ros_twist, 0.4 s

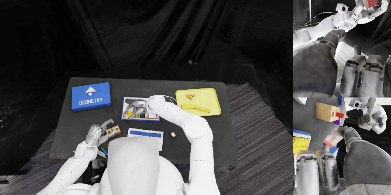R 448 83 93, -61 64 -46, -76 -32 56, 38, tips -47 -74 200, -46 -121 200, -22 -77 99, -3 -78 93, 16 -85 82. L 365 161 167, 51 -81 -28, 77 28 57, 34, tips -50 71 198, -50 112 197, -28 75 100, -8 77 94, 9 86 86. Camera 78 -28 1154, 43 -1 -90, -1 -100 0

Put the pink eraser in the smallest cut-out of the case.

right_twist: {linear: {x: 0.034, y: -0.028, z: -0.025}, angular: {x: -0.16, y: -0.33, z: 0.06}}
right_gripper: {position: 0.026}
right_thumb: {thumb_x: 0.000, thumb_y: 0.000, thumb_z: 0.000}
right_index: {index_x: 0.000, index_y: 0.000, index_z: 0.000}
right_middle: {middle_x: 0.000, middle_y: 0.000, middle_z: 0.000}
right_ring: {ring_x: 0.000, ring_y: 0.000, ring_z: 0.000}
right_little: {little_x: 0.000, little_y: 0.000, little_z: 0.000}
left_twist: {linear: {x: -0.001, y: -0.001, z: -0.001}, angular: {x: 0.00, y: 0.00, z: 0.00}}
left_gripper: {position: 0.036}
left_thumb: {thumb_x: 0.000, thumb_y: 0.000, thumb_z: 0.000}
left_index: {index_x: 0.000, index_y: 0.000, index_z: 0.000}
left_middle: {middle_x: 0.000, middle_y: 0.000, middle_z: 0.000}
left_ring: {ring_x: 0.000, ring_y: 0.000, ring_z: 0.000}
left_little: {little_x: 0.000, little_y: 0.000, little_z: 0.000}
